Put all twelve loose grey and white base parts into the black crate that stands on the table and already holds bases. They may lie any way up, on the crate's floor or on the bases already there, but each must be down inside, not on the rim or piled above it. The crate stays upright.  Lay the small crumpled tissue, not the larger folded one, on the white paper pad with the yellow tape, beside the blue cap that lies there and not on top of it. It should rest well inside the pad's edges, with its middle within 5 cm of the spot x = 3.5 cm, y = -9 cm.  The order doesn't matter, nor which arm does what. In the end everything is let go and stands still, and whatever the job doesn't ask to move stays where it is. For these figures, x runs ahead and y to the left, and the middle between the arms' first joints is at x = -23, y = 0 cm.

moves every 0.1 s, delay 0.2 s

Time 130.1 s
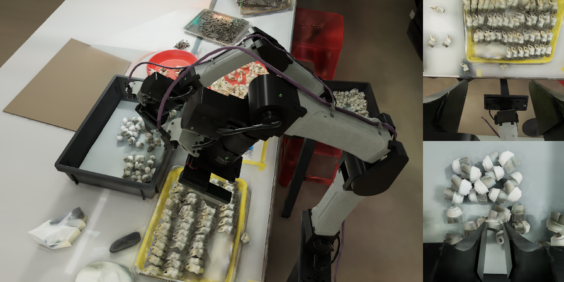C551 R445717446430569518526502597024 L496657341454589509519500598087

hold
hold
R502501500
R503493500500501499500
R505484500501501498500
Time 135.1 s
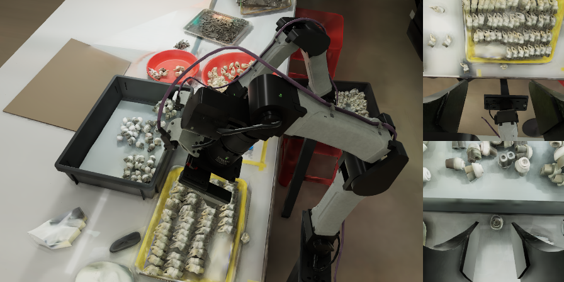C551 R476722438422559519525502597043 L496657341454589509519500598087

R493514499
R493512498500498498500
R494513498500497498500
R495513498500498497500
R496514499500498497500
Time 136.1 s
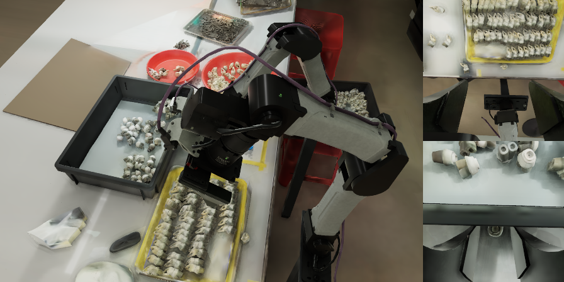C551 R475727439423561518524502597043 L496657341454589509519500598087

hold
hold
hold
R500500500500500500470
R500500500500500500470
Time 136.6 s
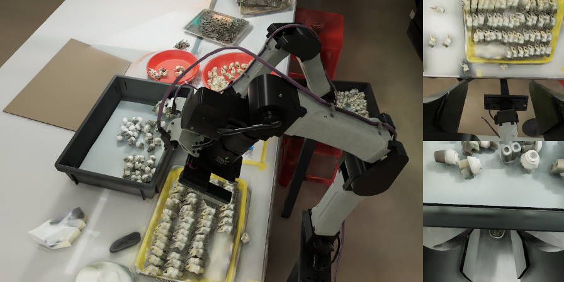C551 R474726438423561518523502597037 L496657341454589509519500598087

R500500500500500500482
R500500500500500500493
R500500500500500500493
R500500500500500500493
R512491500501500498481
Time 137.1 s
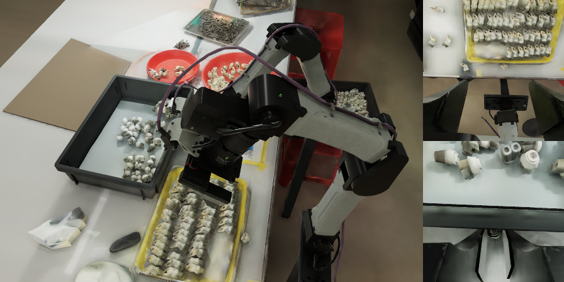C551 R474726438423561518523502597020 L496657341454589509519500598087

R525481499502501496490
R541463501504501492490
R554446504505502489490
R540435503505501491490
R521437505505501492490
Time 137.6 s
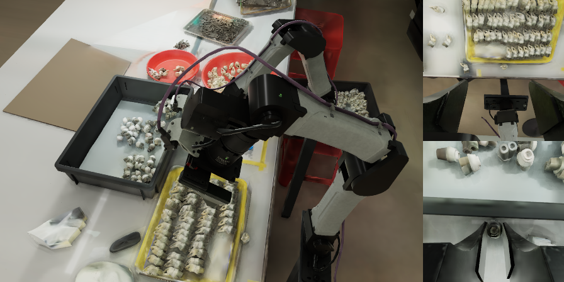C551 R480714437424563517522500598020 L496657341454589509519500598087

R489452508504502493490
R470466510502501492490
R455494514501502490490
R448524515500501485490
R449549512500501485490
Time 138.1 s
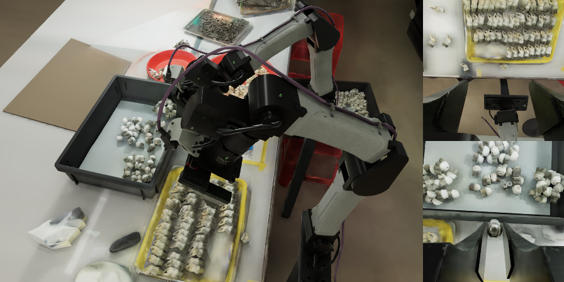C551 R467690437421560517523504597020 L496657341454589509519500598087

R451558507499500488490
R465554503500499493490
R475547502500499497490
R490535501500500497490
R494522499500500499490
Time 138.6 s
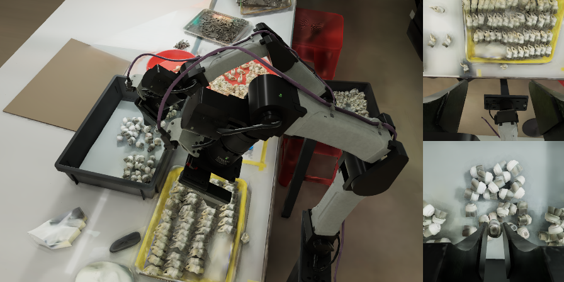C551 R446711442429568518526501596020 L496657341454589509519500598087

R496509499
R496502499
R497501499
R499501499
R499502499
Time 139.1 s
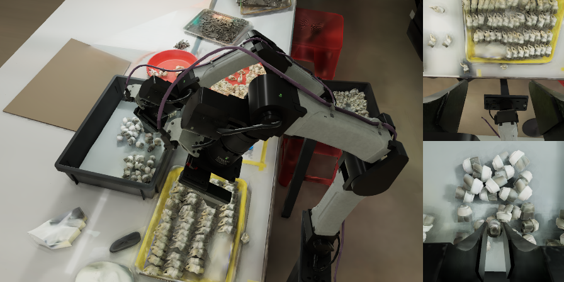C551 R445716442430569518526501596020 L496657341454589509519500598087

R499502499
R499502499
R500502499
R501502500
hold
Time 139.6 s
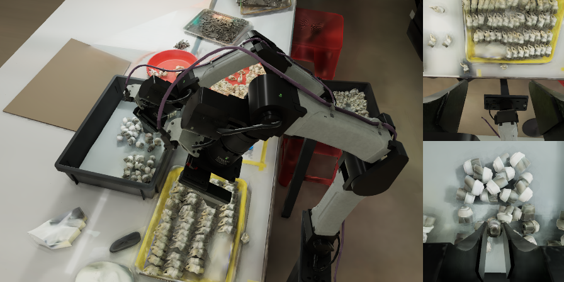C551 R444716442429568518526501596020 L496657341454589509519500598087

hold
R501501500500500499514
R501501500500500499514
R501501500500500500512
hold
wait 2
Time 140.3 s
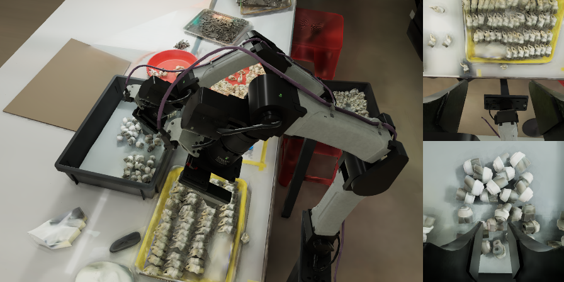C551 R444716442429568518526501596033 L496657341454589509519500598087

hold
R502492500
R503483500500500499500
R516470500500499498540
R529457500500499497540
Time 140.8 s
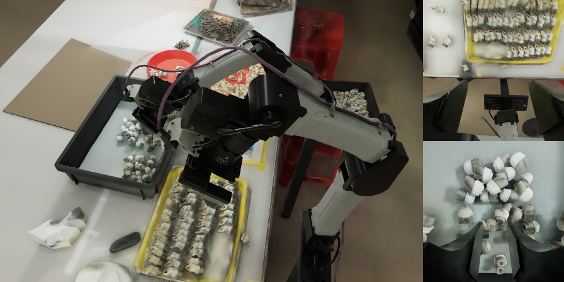C551 R444716442429568518526501596033 L496657341454589509519500598087

R555445500499497493538
R576433500499495490515
R589429500498493489509
R594435499498491487500
R598449499499491486500
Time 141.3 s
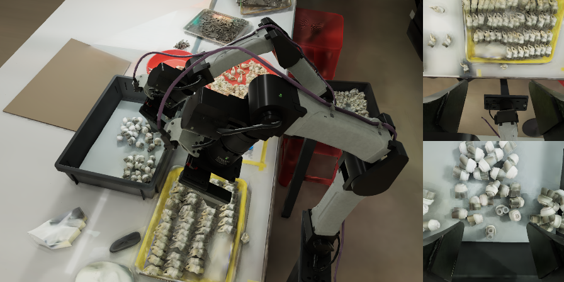C551 R460700444433573516524501597087 L496657341454589509519500598087

R599461499500491486500
R595468500501493487500
R588468501501495490500
R566472499501496495500
R549478499501497497500
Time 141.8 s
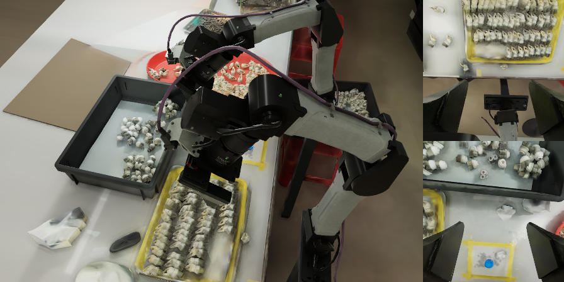C551 R491678444438578508516502599087 L496657341454589509519500598087

R533490499501499497500
R524500501501500496500
R521503502501500495500
R520501502501500496500
R518499502501500497500
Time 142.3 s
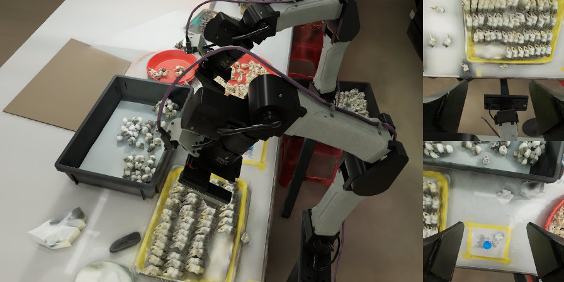C551 R497674444437577507514502599087 L496657341454589509519500598087

R518499502501500497500
R516499501
R511498501
R505499501
R501501501
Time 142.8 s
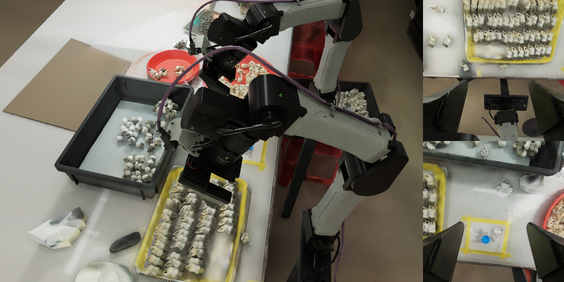C551 R501674444439579507513502599087 L496657341454589509519500598087

R500502501
hold
hold
hold
hold
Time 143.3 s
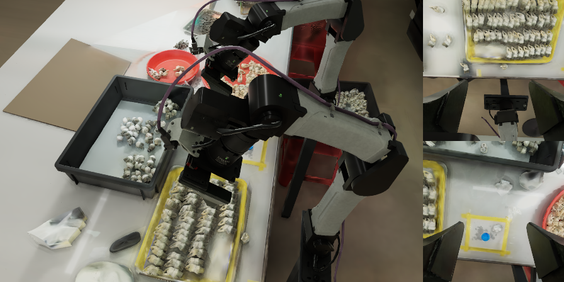C551 R502674444439579507513501599087 L496657341454589509519500598087

hold
hold
hold
hold
hold
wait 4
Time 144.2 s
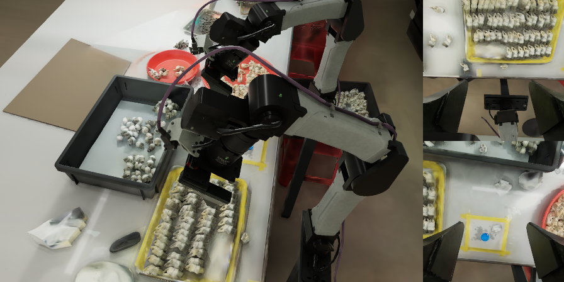C551 R502674444439579508514501599087 L496657341454589509519500598087

hold
hold
hold
hold
hold
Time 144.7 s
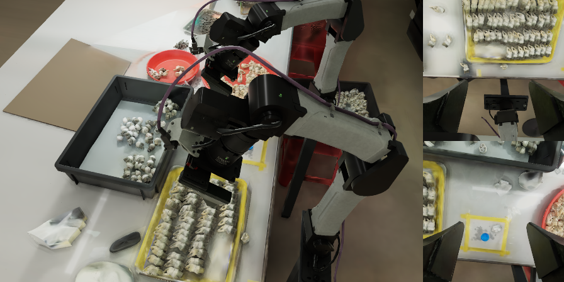C551 R502674444439579508514501599087 L496657341454589509519500598087

hold
hold
hold
hold
hold
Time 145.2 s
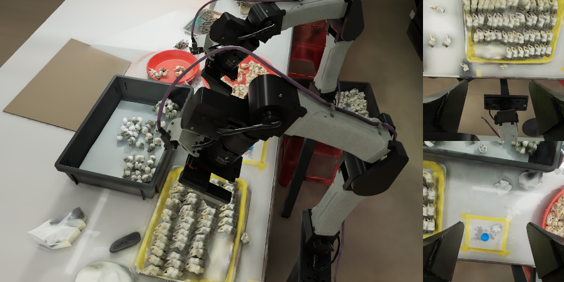C551 R502674444439579508514501599087 L496657341454589509519500598087

done
